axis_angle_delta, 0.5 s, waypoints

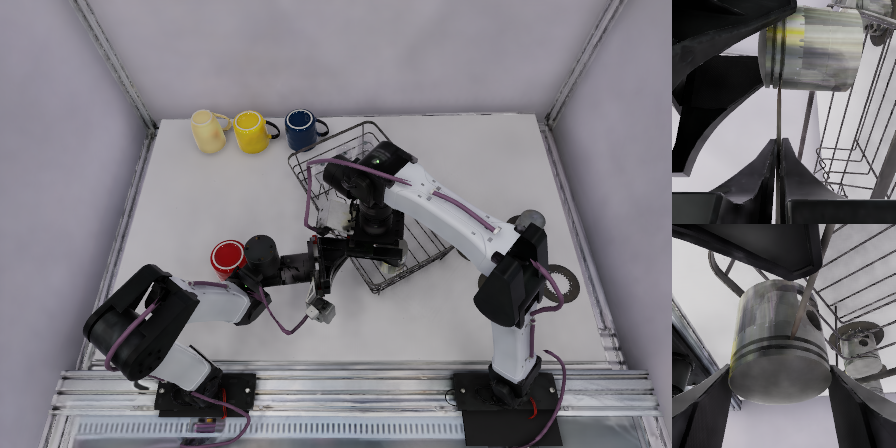R 235 -79 191, 0 -3 -100, 99 -12 0, 59. L 243 -2 184, 13 -99 -1, -14 0 -99, 2. Camera -156 7 954, 51 3 -86, 0 -100 -3

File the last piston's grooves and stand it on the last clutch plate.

right position: -0.2 -0.3 0.0; rotation: 0.03 -0.02 -1.00 29.2; gripper: 1.8
left position: -1.0 -0.5 -0.1; rotation: 0.06 0.61 -0.79 2.6; gripper: 0.0
